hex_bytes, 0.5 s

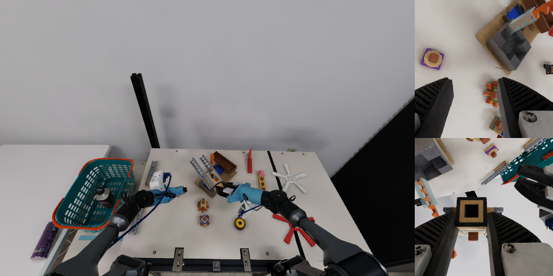R 80 685 370, -75 46 47, -65 -43 -62, 31. L -107 731 366, 44 74 52, 86 -51 0, 47. Camera 853, 2 71 70, 100 -3 0

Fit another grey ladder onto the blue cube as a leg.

800800800800800800FFF7B35477D69D36118EA80C
